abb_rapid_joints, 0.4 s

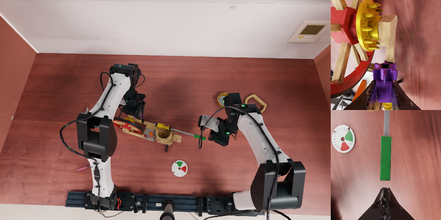R joints 5 95 66 -67 -21 -68, 259 -161 112, -13 35 -93, 94 -26 -23, 0. L joints -10 125 108 -90 14 -81, 348 147 121, -29 -19 -94, 92 -32 -23, 16. Camera 47 17 934, 38 2 -93, 4 -100 -1
T_ROB_R: MoveAbsJ [5.0,95.1,66.5,-67.0,-21.0,-67.6], vmax, fine, tool0;
T_ROB_R: g_MoveTo 0.0;
T_ROB_L: MoveAbsJ [-10.4,124.6,108.2,-89.5,13.5,-81.3], vmax, fine, tool0;
T_ROB_L: g_MoveTo 15.9;

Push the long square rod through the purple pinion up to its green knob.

T_ROB_L: MoveAbsJ [-10.5,124.4,108.1,-89.4,12.1,-81.7], vmax, fine, tool0;
T_ROB_L: g_MoveTo 0.0;
